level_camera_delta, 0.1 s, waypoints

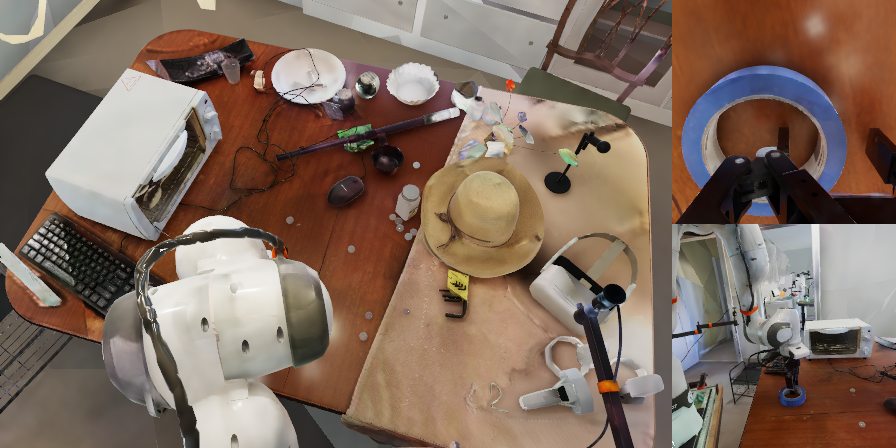R -206 1098 360, 0 100 0, -86 0 50, 56. Camera 1114, 0 89 46, 100 0 0

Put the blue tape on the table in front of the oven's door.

R502498500500500500499
